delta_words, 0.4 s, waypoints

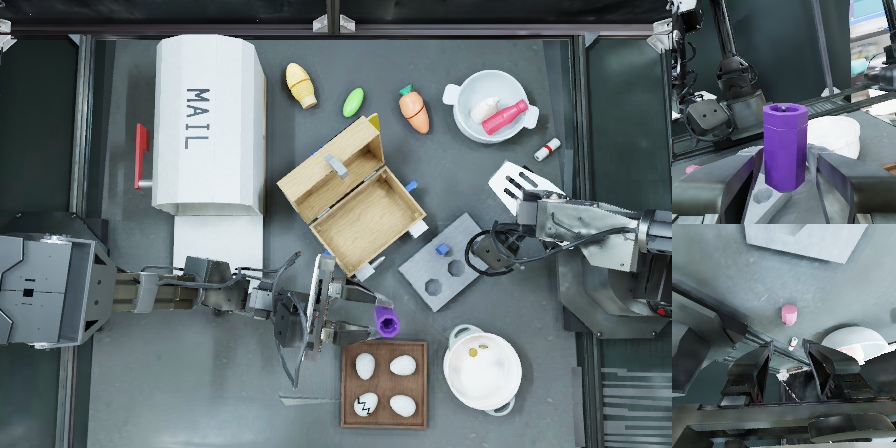R 323 787 140, 27 92 29, -75 1 66, 41. L 73 727 -53, 98 -6 -18, -16 23 -96, 30. Camera 851, 1 99 11, 100 -1 0

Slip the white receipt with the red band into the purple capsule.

R right 28 up 9 away 55 cw 8 tipleft 1 open 1 L close 30
